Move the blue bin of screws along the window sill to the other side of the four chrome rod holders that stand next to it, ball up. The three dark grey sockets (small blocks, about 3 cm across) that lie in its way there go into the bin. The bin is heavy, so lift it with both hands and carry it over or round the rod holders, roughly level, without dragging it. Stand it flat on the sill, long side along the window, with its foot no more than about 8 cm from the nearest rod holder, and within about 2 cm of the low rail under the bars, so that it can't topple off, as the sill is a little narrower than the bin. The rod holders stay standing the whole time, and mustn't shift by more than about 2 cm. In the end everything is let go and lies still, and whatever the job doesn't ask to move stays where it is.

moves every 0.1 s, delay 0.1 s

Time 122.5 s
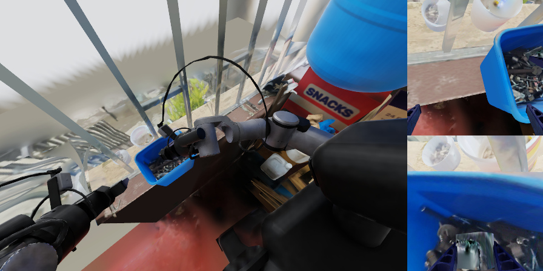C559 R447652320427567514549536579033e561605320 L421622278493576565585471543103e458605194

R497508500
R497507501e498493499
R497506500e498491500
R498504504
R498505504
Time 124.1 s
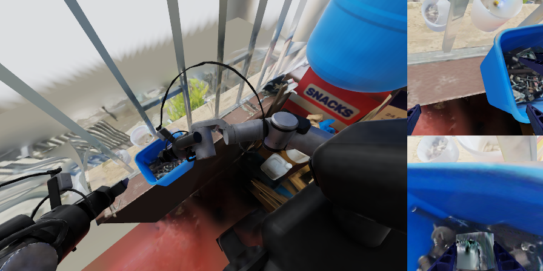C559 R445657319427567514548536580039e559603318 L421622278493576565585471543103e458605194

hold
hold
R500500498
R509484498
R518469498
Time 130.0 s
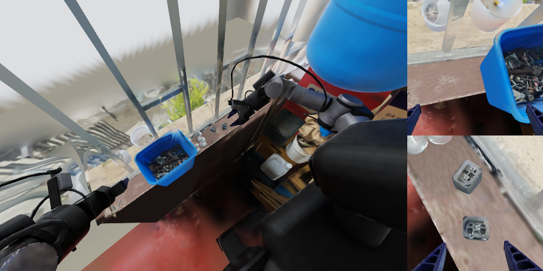C559 R529668376436576491486500599056e626610344 L421622278493576565585471543103e458605194

R485528497499504500500
R489527498
R495517499500501499460
R499507499500501499460
R500501500501500500460
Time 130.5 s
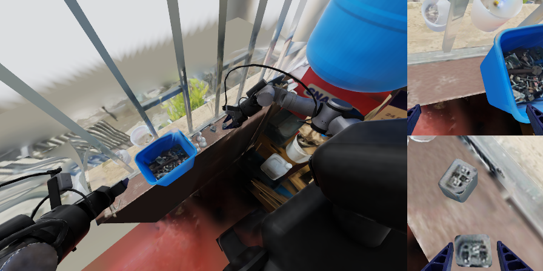C559 R524677375436576494491501600036e622615343 L421622278493576565585471543103e458605194

R500501500501500500471
R501502500500500499471
R501502500500500499471
R495486493499502500490
R490471485498504500490
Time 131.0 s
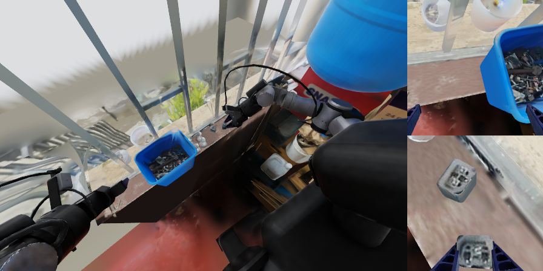C559 R524677375436576495493501600030e621614344 L421622278493576565585471543103e458605194

R477461476498507500490
R469463471498511500490
R463465465498511501490e478492503
R462467464497511501490e472495501
R461465465496511502490
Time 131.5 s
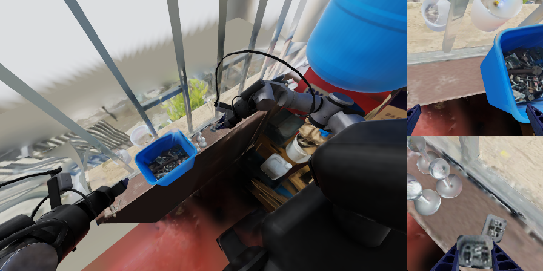C559 R510660362436576503513507599030e616608345 L421622278493576565585471543103e458605194

R461464467497512502490
R462466466497512501490
R463466465497511501490
R463466467497512502490
R462468468497513502490
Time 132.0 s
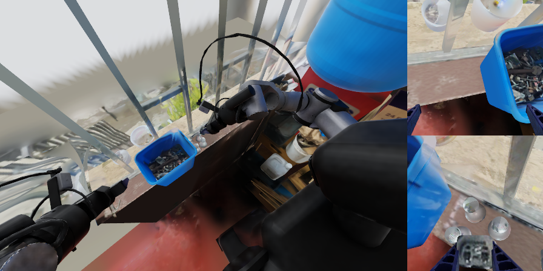C559 R491643346435575513535515592030e597602344 L421622278493576565585471543103e458605194

R467476471498510502490e459491483
R472483476499507502490e466496483
R475487478498507502490
R482490485499505501490
R482494485499504501490
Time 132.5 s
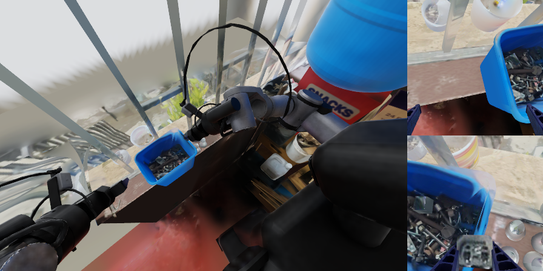C559 R476633333435574520549520585030e578597336 L421622278493576565585471543103e458605194

R478497482498505501490
R473497474498505502490
R482497484499504502490
R481504486499503501490
R475511486498504501490
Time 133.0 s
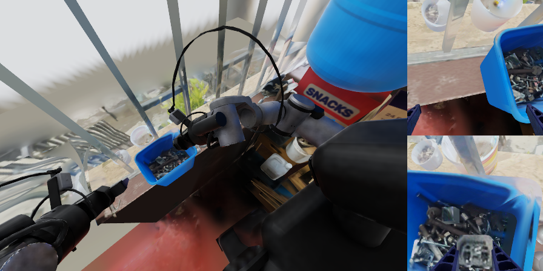C559 R465632324435573523555524580030e567595328 L421622278493576565585471543103e458605194

R474513481498503501490
R479519491499503501490
R480526497500503501490e490502487
R487523500e494498492
R491520503
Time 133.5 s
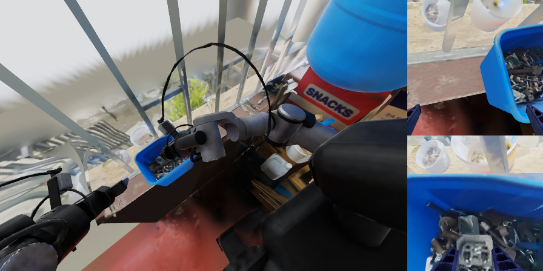C559 R454641318435572525558527577030e560597319 L421622278493576565585471543103e458605194

R492520504
R494521504
R496513503
R496511502e499497499
R496510502e499495499
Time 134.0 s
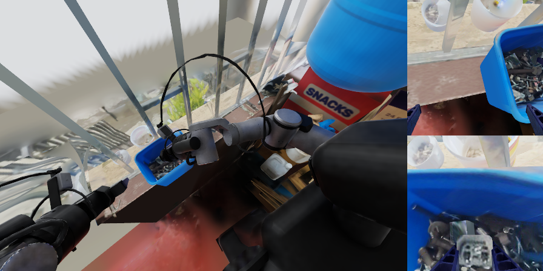C559 R451650320435572525559526577030e558599317 L421622278493576565585471543103e458605194

R497509505
R498507504
R498507501
R498506501
R498506501e499495500
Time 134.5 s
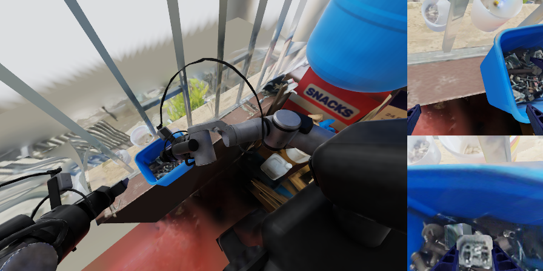C559 R449653321435572525559526577030e557598316 L421622278493576565585471543103e458605194

R498505501e499494500
R498503504
R499502503
hold
hold
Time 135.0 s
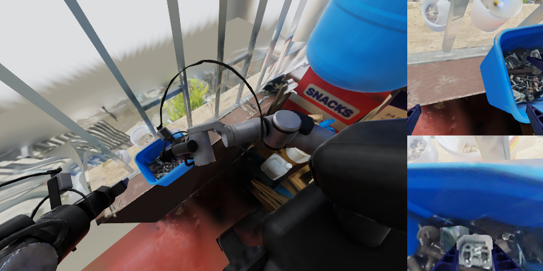C559 R449655322435572525559526577030e557597315 L421622278493576565585471543103e458605194

hold
R500501499500500501514
R500500500500500500513
R500500501500500500511
hold
hold
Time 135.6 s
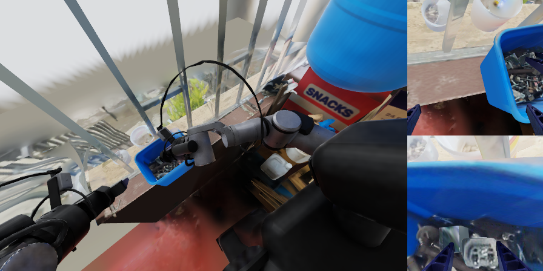C559 R449656322435572525559526577041e557597315 L421622278493576565585471543103e458605194

hold
R506483496
R511467493
R517454492
R522451493
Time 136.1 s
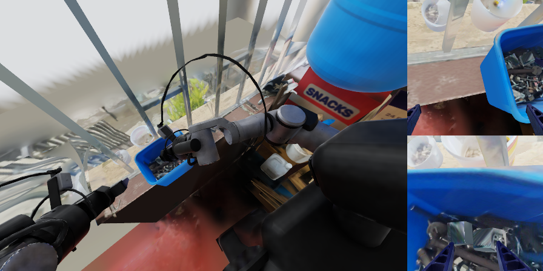C559 R452647320435572525559526576041e559593319 L421622278493576565585471543103e458605194

R525461503501498499507
R526475510501498499507
R528483516502499498500
R517491508
R516497512501500499507
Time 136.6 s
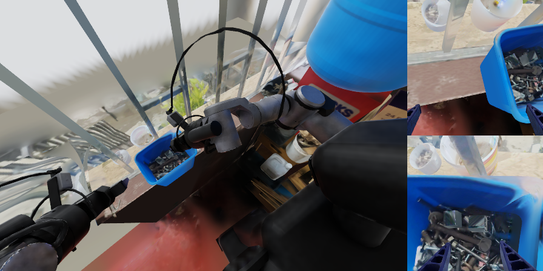C559 R464632323436572526558524578048e568585328 L421622278493576565585471543103e458605194

R523502520501499498507
R528502527502500497500
R517502515
R516505514501499499500
R522510519502498498500
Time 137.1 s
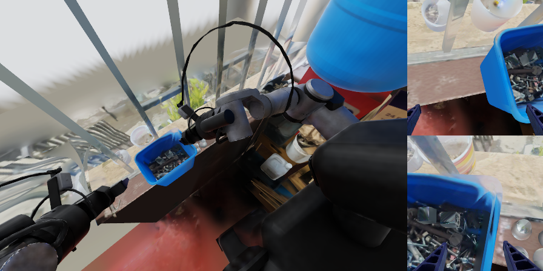C559 R474632331438574527558520579054e577584335 L421622278493576565585471543103e458605194

R527512525502498497500
R517509514
R516511515501499499500
R520516517502498498500
R525521523503498497500
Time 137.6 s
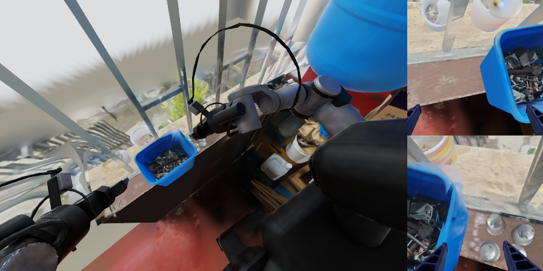C559 R484637341439575527556516581054e586587340 L421622278493576565585471543103e458605194

R515513513502498498500
R515514514502499498500e515512506
R519517517502498498500e520515507
R525522522502498498500
R515512513
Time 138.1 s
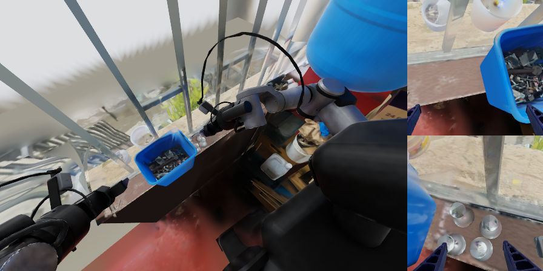C559 R494646350441576528553511584054e596592344 L421622278493576565585471543103e458605194

R515514513502498498500
R518517517503497498500
R525522523503498498500
R516514513
R515515513501499498500
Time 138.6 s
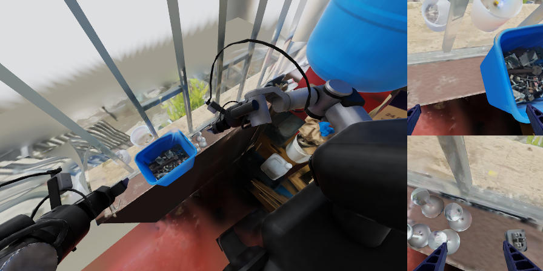C559 R503653358442576529550506586054e606595346 L421622278493576565585471543103e458605194

R515517515502498498500
R519520518502499498500
R515516514502499499500e514510500
R509510508
R505509504
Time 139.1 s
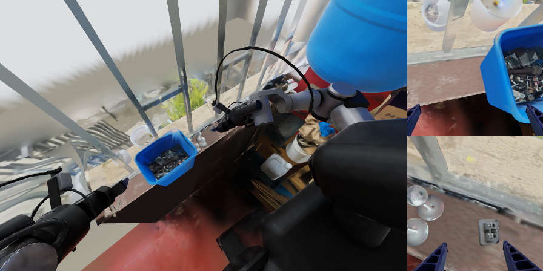C559 R510661365443576530548502588054e613598347 L421622278493576565585471543103e458605194

R503508505
R504510506500499499500
R504509505
R504508504
R503507504
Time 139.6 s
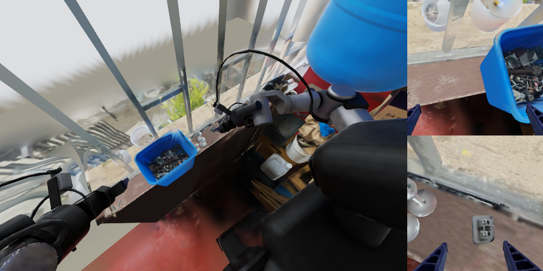C559 R512665366442576529547502588054e614601347 L421622278493576565585471543103e458605194

R503506505
R503506504
R503506504501500499500
R502505503
R501503502
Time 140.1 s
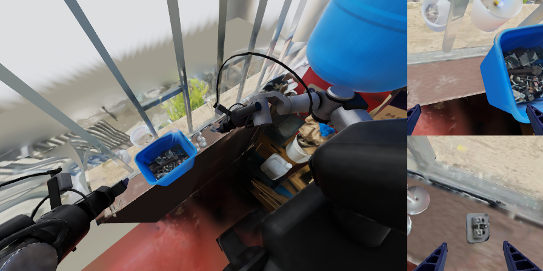C559 R513667368443576529547501588054e614602347 L421622278493576565585471543103e458605194

R500502500
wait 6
R494511504500501500500
R487522508501502501500
R487527508
R490526506
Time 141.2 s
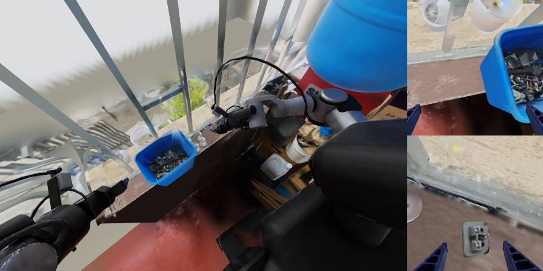C559 R509673370443576531548500588054e611605346 L421622278493576565585471543103e458605194

R495515504500501499460
R500506502500501499460
R500499501500500500460
R500499501500500500474
R500499501500500500474
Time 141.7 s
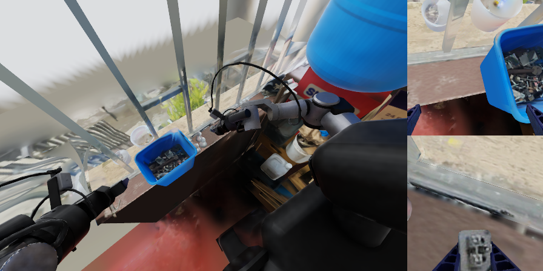C559 R507678371443576531549500587027e608608345 L421622278493576565585471543103e458605194

R500499501500500500474
R497484494499500500490
R494469487497501500490
R484458478495501501490
R478458472494501500490e479488498
R472459467493501500490e472490496
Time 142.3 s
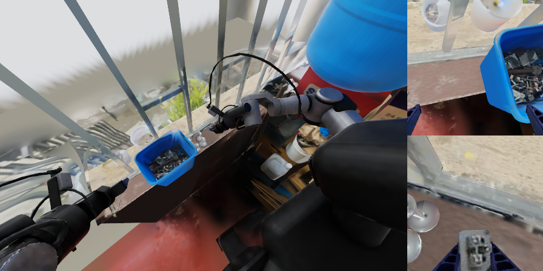C559 R504667365445578528550505586027e605603345 L421622278493576565585471543103e458605194

R471460466492502501490
R472460468492502501490
R472461468492502501490
R472461469492503502490
R473461468491503502490
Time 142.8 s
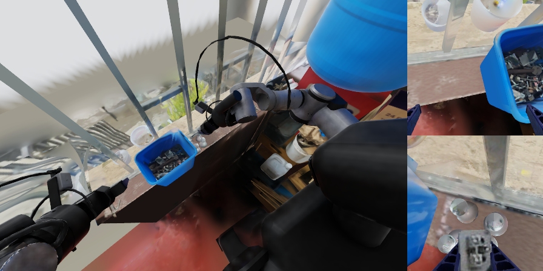C559 R490648348445581518553518583027e590596342 L421622278493576565585471543103e458605194

R475470471492502501490
R477478474494502501490
R479483475494502501490
R487488485496501501490e487501491
R485495485496501501490e486504491
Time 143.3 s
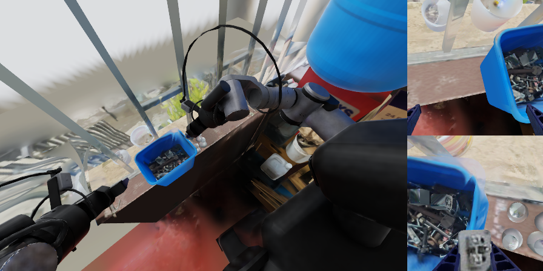C559 R478635334443582510556529578027e577590336 L421622278493576565585471543103e458605194

R480499478495501502490
R475498471494500502490
R484497483496500501490
R484503485497500501490
R479509481496501502490
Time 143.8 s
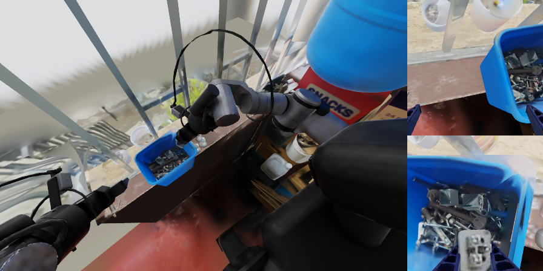C559 R469635325442581505556536575027e569591330 L421622278493576565585471543103e458605194

R477512476495500502490
R479517482497500501490
R479523485498501500490
R484519489498500500490
R488518494
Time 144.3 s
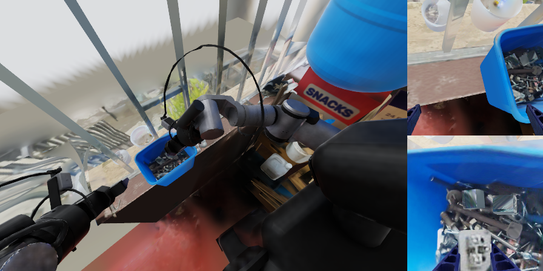C559 R458643315440580500555542572027e562594322 L421622278493576565585471543103e458605194

R489519497
R490520495e493501490
R494513498e496497494
R495510501
R495510499
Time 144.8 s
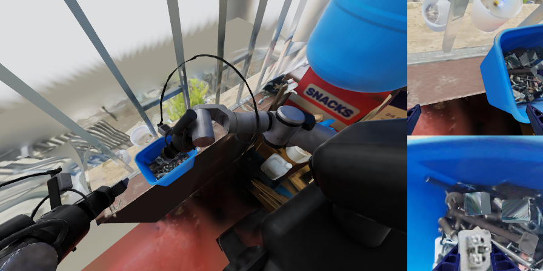C559 R453651313440580499555542572027e558596317 L421622278493576565585471543103e458605194

R496509498
R497507499
R498506499
R498506498
R498506499
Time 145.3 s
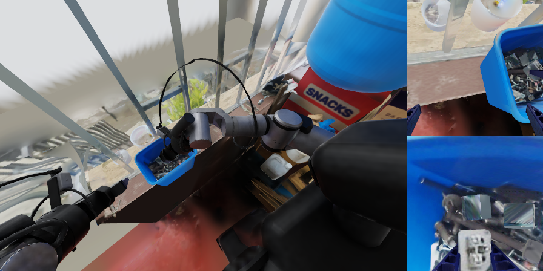C559 R451654313440580499555542572027e556597314 L421622278493576565585471543103e458605194

R497506499e498495497
R498505499e498494498
R499502503
R500501502
hold
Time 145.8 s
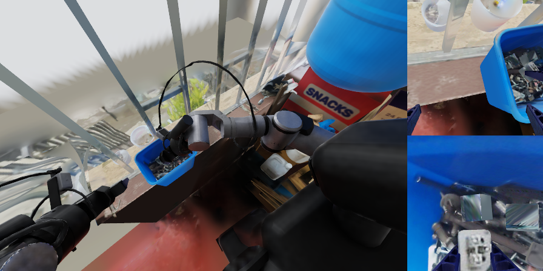C559 R450656312440580499555542572027e555596313 L421622278493576565585471543103e458605194

hold
hold
R500500500500500500514
R500500500499500500513
R500500500499500500511
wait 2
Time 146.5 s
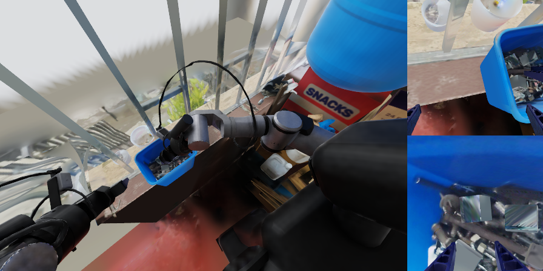C559 R450656313440580499555543572038e556596314 L421622278493576565585471543103e458605194

hold
R508485502
R515470505501501500500
R524460512505502499500
R530459514508502497500
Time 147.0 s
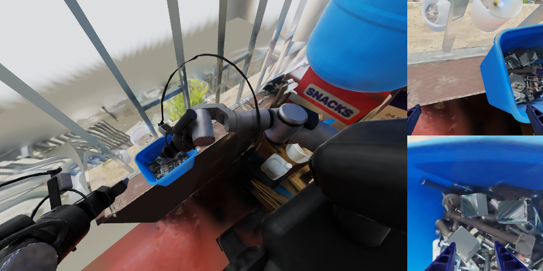C559 R455649315440580501557542570038e559592318 L421622278493576565585471543103e458605194

R530469519512504496506
R527479519513505496506
R521488513511504496500
R518490514510504496500
R517493513509504496500
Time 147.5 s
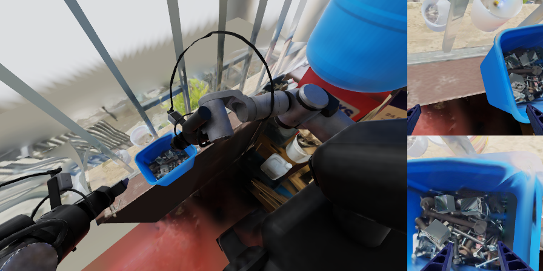C559 R468636323447582520565525571044e566580325 L421622278493576565585471543103e458605194

R515493513508504497500
R513495510507503498500
R507497507505502499500
R506498506504502498507
R507497506503502498507
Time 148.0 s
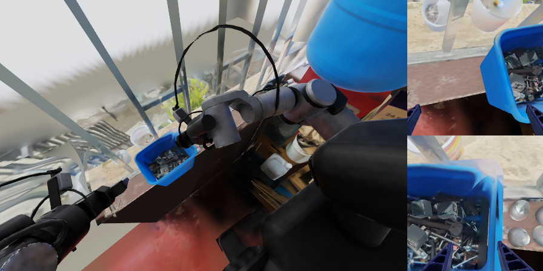C559 R474634327452581532570515570045e567577325 L421622278493576565585471543103e458605194

R506497505503502499500e500504501
R506498505503502499500e500505502
R504499501502501499500
R504498502502501499500
R504498503503501499500
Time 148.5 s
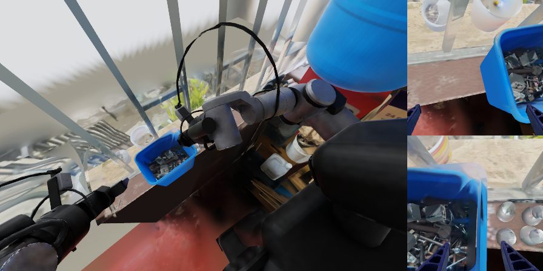C559 R477632330454581537573510568050e567577325 L421622278493576565585471543103e458605194

R504499503503501499500
R503499502
R502499502
R501499502
R501500502
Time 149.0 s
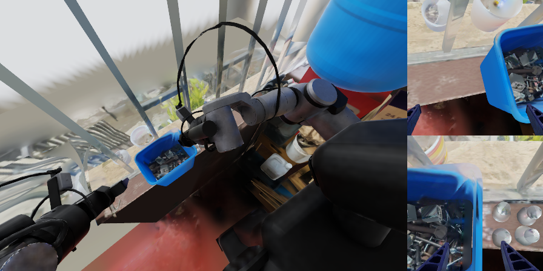C559 R478632330455580539574508567050e567576325 L421622278493576565585471543103e457605195

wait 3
L501501502499499501500e500501500
L504504509497497502500e499497502
L509507519494496504500e497492505
L513510524492495506500e495488508
L517512527493495508500e495486509
L520514526494495508500e496484508
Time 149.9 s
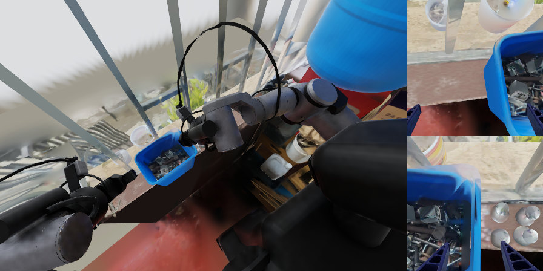C559 R478632330456580540574508567050e567576325 L425625285483580557583480553103e456601197

L523514523495496508500e496484508
L522513518496497507500e497485507
L519512513498498505500e498488505
L512508507499499503500e499493502
L506504503e500498501
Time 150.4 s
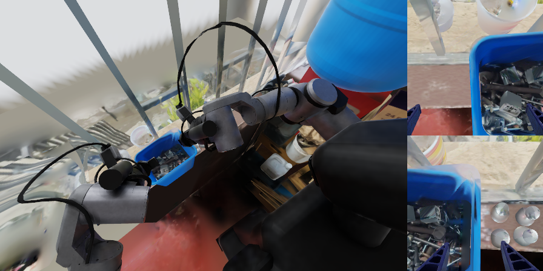C559 R478632330456580540574508567050e567576325 L434632294470581551580492560103e455595200

L502500501
hold
hold
hold
R498505501 L499505502500500500473
R496511503 L497511504500500500473
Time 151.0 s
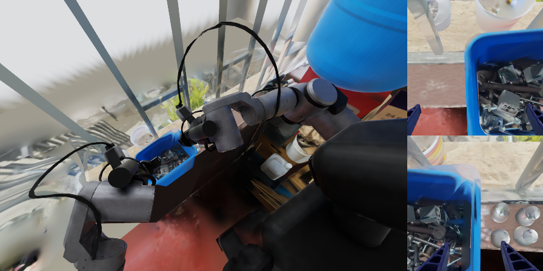C559 R478632331456580540574507567050e567576325 L435632295469581550580493560098e455594200

R495515503 L497515505500500499484
R494515502 L497514505
R494515502 L497514505
R496511501 L498510504
R496511501 L498510504500500500473
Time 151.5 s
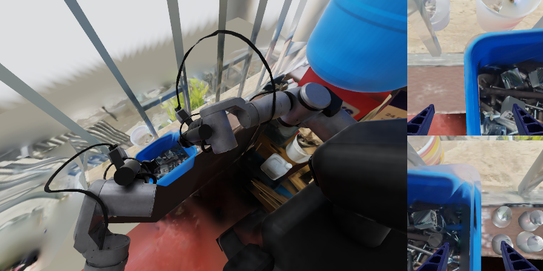C559 R476638333456580540574507567050e566580325 L434639297469581550580493560077e454597201

R495513502 L497511505501500500473
R495516502 L497514505500500500484
R495515503 L496515504
R494515502 L497515505
R496511501 L498510504
